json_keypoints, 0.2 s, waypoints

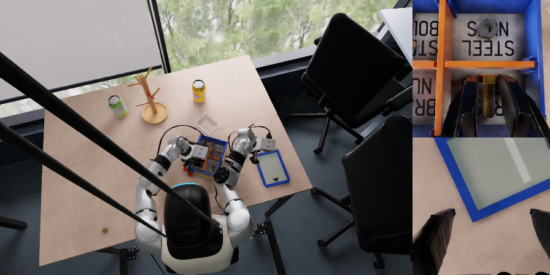R 313 -284 53, -14 -41 -90, -95 30 2, 72. L 304 -41 52, -24 -52 -82, -91 41 1, 18. Camera -87 -39 1041, 46 -3 -89, -11 -99 -2
{"right": {"points": [330.3, -234.6, 160.9, 356.9, -297.7, 52.2, 269.2, -270.5, 53.6]}, "left": {"points": [333.1, 21.4, 150.8, 286.6, -33.1, 52.7, 321.5, -48.7, 52.3]}}

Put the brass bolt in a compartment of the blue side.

{"right": {"points": [331.7, -234.7, 161.2, 357.7, -297.8, 52.2, 270.0, -269.9, 54.0]}, "left": {"points": [333.7, 22.0, 150.3, 278.8, -28.6, 52.3, 329.5, -51.7, 51.7]}}
